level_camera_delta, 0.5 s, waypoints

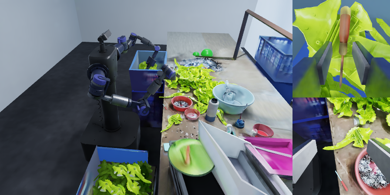R 200 879 1565, 19 74 65, 96 0 -28, 67. L 6 1119 2271, -46 86 -20, -40 0 92, 26. Camera 1135, 0 56 83, 100 0 0

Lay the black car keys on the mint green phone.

R499504502500500501501 L501431500500500501499
